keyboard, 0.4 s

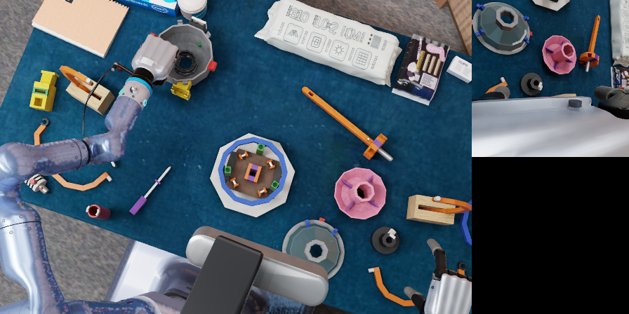R 374 1129 -39, -34 76 54, 29 -46 84, 99, tips -22 47 137, -29 165 135, -29 84 76, -47 87 73, -63 88 64. L -163 1253 414, 24 96 -11, 42 0 91, 14, tips 31 90 131, 37 124 129, 36 85 76, 53 87 71, 71 91 66. Camera 1363, 0 99 17, 100 0 0

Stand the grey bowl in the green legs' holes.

L> d1 f6 z9 thumb 0 -1 0 index 0 1 0
